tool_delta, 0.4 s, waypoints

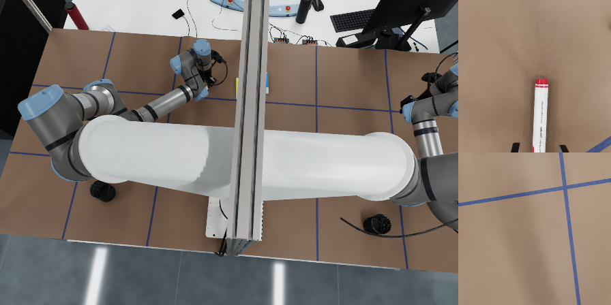R 806 1247 622, -11 99 -8, 97 9 -23, 87. L -118 1471 917, 0 100 0, 78 0 -63, 43. Camera 1522, 0 94 33, 100 0 0

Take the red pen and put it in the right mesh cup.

R500500500 L500500543500500500501
